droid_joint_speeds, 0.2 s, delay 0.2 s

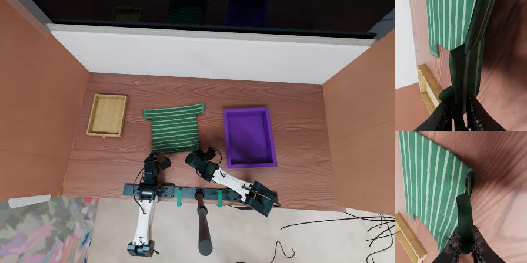R joints 62 89 50 -17 23 116, 235 38 101, 59 26 -77, -67 -37 -64, 11. L joints -3 15 10 -33 -10 80, 204 280 101, 78 18 -60, -58 -15 -80, 12. Camera 73 19 1164, 26 1 -97, 4 -100 0

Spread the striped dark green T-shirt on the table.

[0.01, 0.01, -0.06, 0.04, -0.04, -0.02, 1.00, -0.02, -0.09, -0.03, -0.13, 0.01, 0.00, 1.00]
